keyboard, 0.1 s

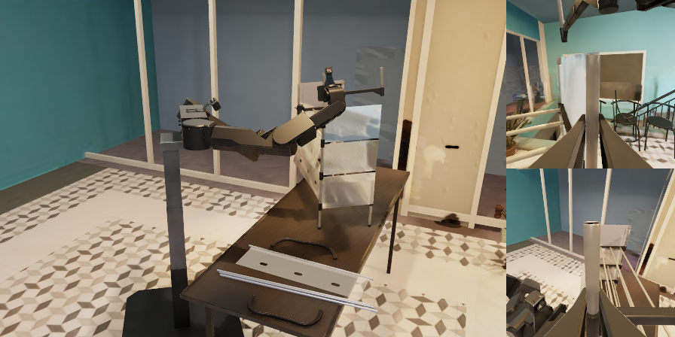R 315 348 1957, -9 7 99, 99 -9 10, 11. L 316 501 1973, 92 -25 -31, -32 0 -95, 13. Base. Camera 1046, 0 34 94, 100 0 0

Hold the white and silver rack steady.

R> a1 f2 w1 x11 L> x13
